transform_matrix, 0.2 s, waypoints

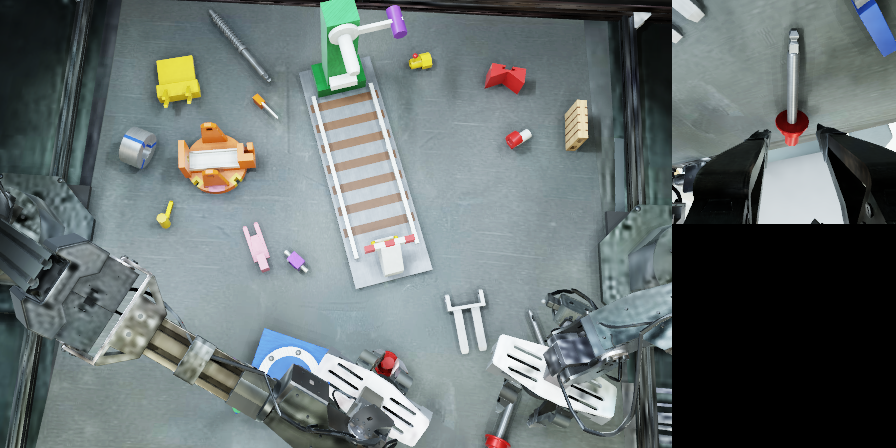R -200 -235 61, -36 16 -92, -39 -92 -1, 33. L -141 -69 30, 43 -24 -87, -49 -87 0, 15. Camera -184 7 948, 25 1 -97, 5 -100 1
right matrix: 0.845 -0.392 -0.363 -0.200 -0.356 -0.920 0.162 -0.235 -0.398 -0.008 -0.917 0.061; gripper: 0.033
left matrix: 0.755 -0.495 0.430 -0.141 -0.430 -0.869 -0.244 -0.069 0.494 -0.001 -0.869 0.030; gripper: 0.015

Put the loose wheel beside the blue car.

right matrix: 0.845 -0.392 -0.363 -0.200 -0.357 -0.920 0.163 -0.235 -0.398 -0.008 -0.917 0.061
left gripper: 0.030
